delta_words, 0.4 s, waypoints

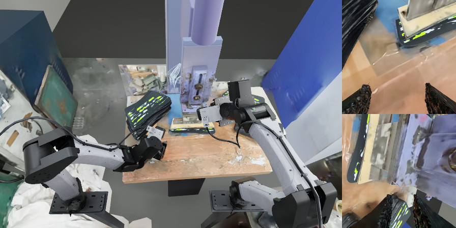R 165 641 468, -32 74 60, -25 -67 70, 25. L -47 803 414, 36 59 72, 90 -2 -43, 58. Camera 853, 0 82 57, 100 0 0

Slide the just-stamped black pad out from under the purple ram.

R right 45 down 53 near 35 tipnear 8 cw 7 tipleft 7 open 10 L right 57 down 8 away 34 tipaway 4 cw 5 tipright 7 close 1
